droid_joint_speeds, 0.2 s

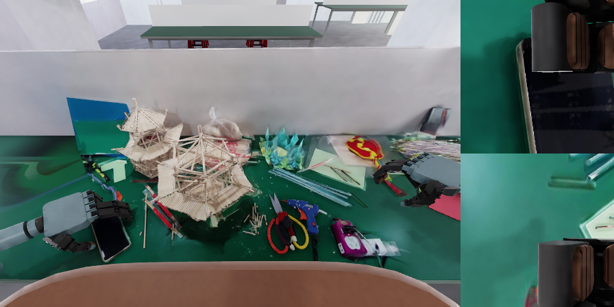R joints 85 -29 77 89 -19 19 -112, 383 -519 115, -13 0 -99, -99 -2 13, 77, tips -75 -63 116, -93 -151 119, -71 -165 115, -14 -81 61, 5 -92 53. L joints -63 -46 -117 93 -135 -72 -80, 313 393 17, -2 2 -100, 82 -57 -3, 104, tips -78 61 116, -100 177 110, -76 191 106, -12 82 61, 8 91 52. Torso joints 24. Base. Camera 57 -2 600, 72 -1 -70, -1 -100 0

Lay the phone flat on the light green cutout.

[-1.31, -0.08, 1.22, 0.22, -0.02, 0.42, -0.12, 0.45, 0.000, 0.000, 0.000, 0.000, 0.000, 0.000, -0.002, -0.005, -0.001, 0.000, 0.000, 0.000, 0.000, 0.000, 0.000, -0.05, -0.04, 0.06, -0.09, -0.01, -0.06, 0.01, 0.29, 0.007, -0.002, 0.000, 0.000, 0.000, 0.000, 0.000, 0.000, 0.000, 0.000, 0.000, 0.000, 0.000, 0.000, 0.000, 0.000, 0.001, 0.000, 0.00]
